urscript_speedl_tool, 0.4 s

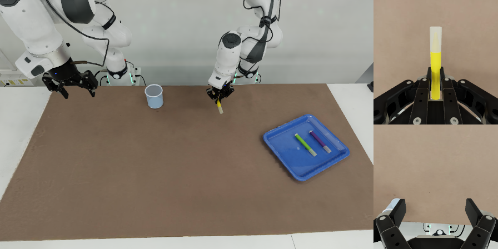R -356 544 503, 2 100 7, -100 2 -7, 88. L 170 792 713, -1 100 3, -98 0 -18, 16. Camera 875, 1 81 58, 100 -2 0

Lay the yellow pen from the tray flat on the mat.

speedl(in_tool([0.000, 0.000, 0.000, 0.00, 0.00, 0.00]), a=5) # right
rq_move(0) # right
speedl(in_tool([-0.171, 0.151, 0.049, 0.00, 0.00, 0.18]), a=5) # left
rq_move(255) # left
